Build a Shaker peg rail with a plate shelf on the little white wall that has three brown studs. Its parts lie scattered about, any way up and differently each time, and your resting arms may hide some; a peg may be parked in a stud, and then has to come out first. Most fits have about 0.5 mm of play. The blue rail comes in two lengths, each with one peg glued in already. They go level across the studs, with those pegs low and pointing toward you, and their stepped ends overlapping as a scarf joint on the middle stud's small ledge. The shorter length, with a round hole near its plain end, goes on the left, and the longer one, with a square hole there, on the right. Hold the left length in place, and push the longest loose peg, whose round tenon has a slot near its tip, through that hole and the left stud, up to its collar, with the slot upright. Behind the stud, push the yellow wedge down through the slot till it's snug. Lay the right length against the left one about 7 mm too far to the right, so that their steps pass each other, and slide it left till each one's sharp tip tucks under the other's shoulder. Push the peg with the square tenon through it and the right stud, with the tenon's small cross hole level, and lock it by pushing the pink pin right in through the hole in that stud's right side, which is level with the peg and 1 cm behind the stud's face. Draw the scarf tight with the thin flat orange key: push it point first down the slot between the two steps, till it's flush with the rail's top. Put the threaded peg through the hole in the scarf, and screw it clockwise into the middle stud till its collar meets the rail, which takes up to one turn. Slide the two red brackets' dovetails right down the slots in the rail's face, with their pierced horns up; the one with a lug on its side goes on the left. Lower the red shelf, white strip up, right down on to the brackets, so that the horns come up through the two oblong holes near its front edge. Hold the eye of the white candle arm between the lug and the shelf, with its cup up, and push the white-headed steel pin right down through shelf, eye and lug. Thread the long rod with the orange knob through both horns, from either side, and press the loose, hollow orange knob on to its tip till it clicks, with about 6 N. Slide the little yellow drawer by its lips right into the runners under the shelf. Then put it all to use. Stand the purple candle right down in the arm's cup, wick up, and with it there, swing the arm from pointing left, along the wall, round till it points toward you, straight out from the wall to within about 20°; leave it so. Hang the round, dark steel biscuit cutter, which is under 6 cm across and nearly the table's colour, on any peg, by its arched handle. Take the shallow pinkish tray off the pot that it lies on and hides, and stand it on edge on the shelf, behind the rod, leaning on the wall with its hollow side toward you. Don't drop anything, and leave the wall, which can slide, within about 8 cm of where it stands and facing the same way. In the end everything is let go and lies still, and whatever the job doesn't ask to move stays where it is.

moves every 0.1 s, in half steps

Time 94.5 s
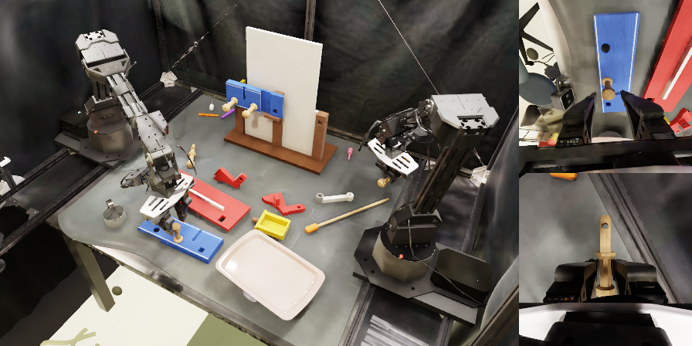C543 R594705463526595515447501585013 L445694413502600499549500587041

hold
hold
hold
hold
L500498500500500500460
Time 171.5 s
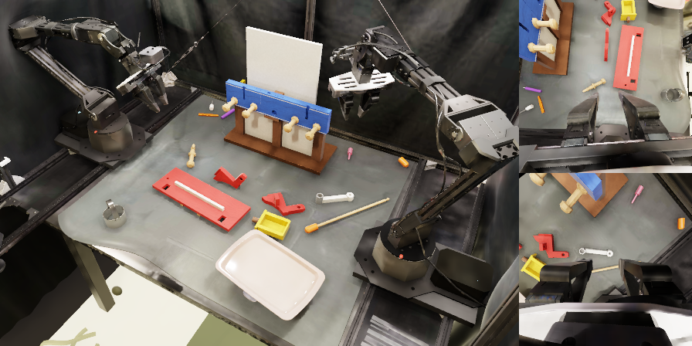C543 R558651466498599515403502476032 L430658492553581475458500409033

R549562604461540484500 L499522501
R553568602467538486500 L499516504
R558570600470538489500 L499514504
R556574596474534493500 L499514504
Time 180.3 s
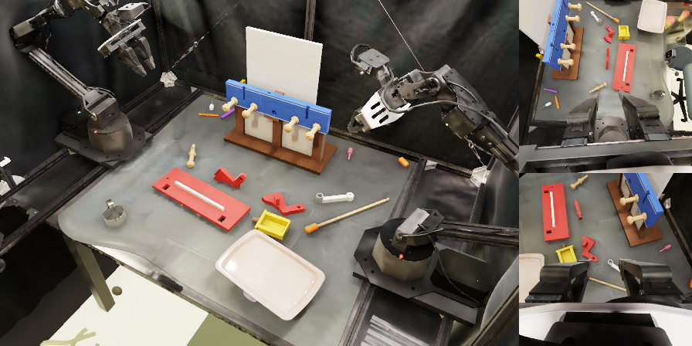C543 R550633433455574550429504430032 L424631495559576474459501409033

hold
hold
R506508511499506499500 L499510510503504500500
R511518523498512496500 L495522520507506501500
R518530543491524492500 L500532535511504497500
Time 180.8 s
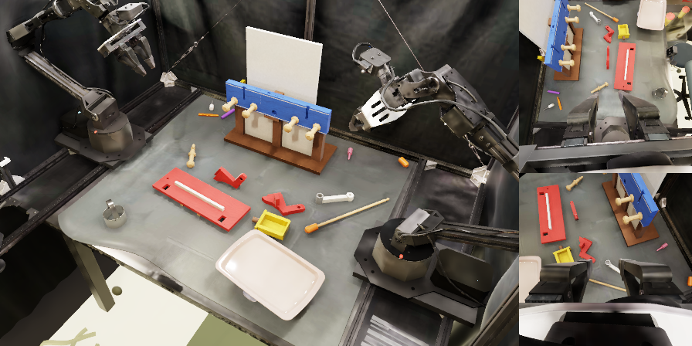C543 R552633435458574552426505433032 L424632497559576474455505411033

R521544554482530487500 L501538538512504492500
R519548571465540482500 L519518536511502485500
R516546581452544478500 L536496535507500480500
R513544596446546479500 L568468535503494479500
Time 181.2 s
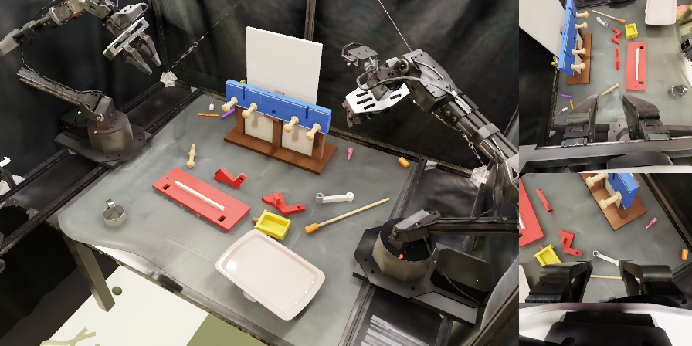C543 R555641448478588542413502451032 L428632503567571479455517412033

R512544600445546480500 L593450538500488479500
R521550605447544482500 L617444546498488482500
R527552608451542483500 L629446557498486485500
R537558609460542485500 L634464581498480490500
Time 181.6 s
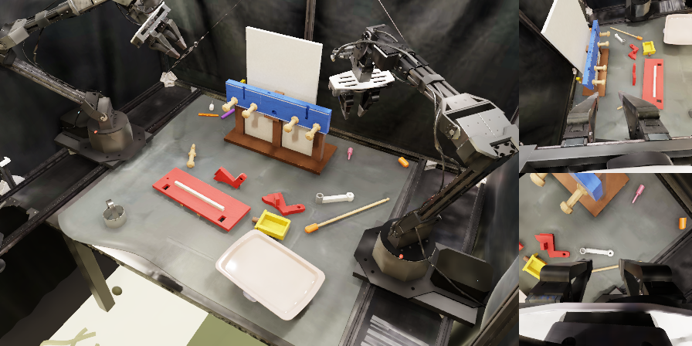C543 R558651466497599514403501476032 L447624512575565484463520409033

R544560607464540486500 L633476588501480493500
R549566604470538489500 L627494601503480497500
R555570603473536489500 L619506610504482498500
R550572597474534493500 L609518615504486498500
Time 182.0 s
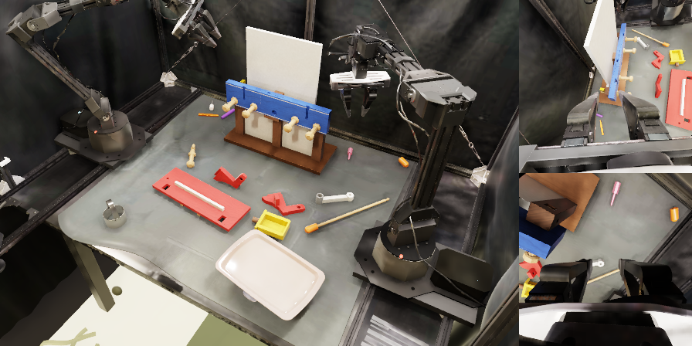C543 R566664485505600493400505497032 L470625528576565493473522406033

R547572591477530496500 L602526614504490498500
R538574583479528500500 L596534608504494498500
R532574578480526504500 L590538603504496498500
R523574570483522507500 L587544589504500498500
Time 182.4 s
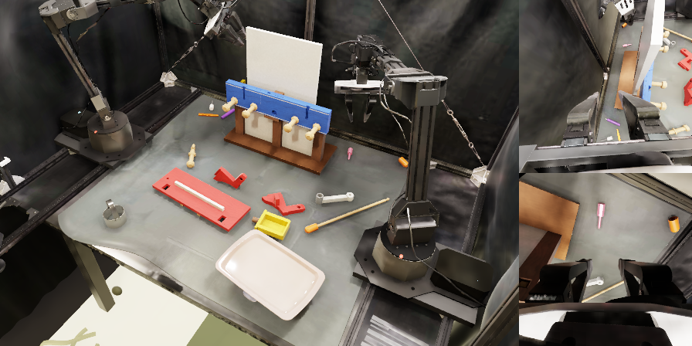C543 R573680500503597477401506512032 L488633546574567497474524406033

R517572561483520509500 L583546581506502497500
R510564552488516511500 L581548565504508496500
R504554541488514511500 L579546555504510496500
R499546528492510509500 L579548541503512494500
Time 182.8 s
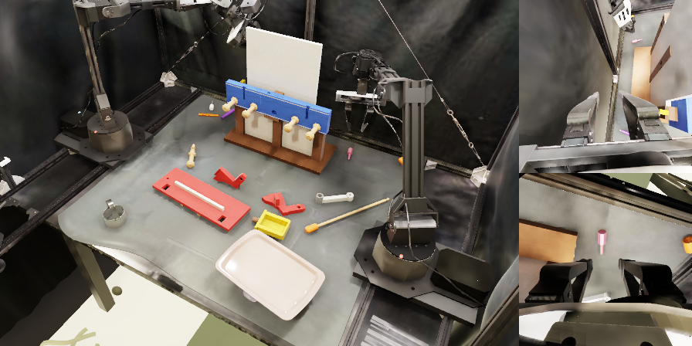C543 R575695509495594467402501521032 L503646556573568494468526409033

R497544516495508506500 L581548527503514494500
R494530503 L580548513504516493500
R494518497 L582546501505520491500
R497502494 L581546484504522490500
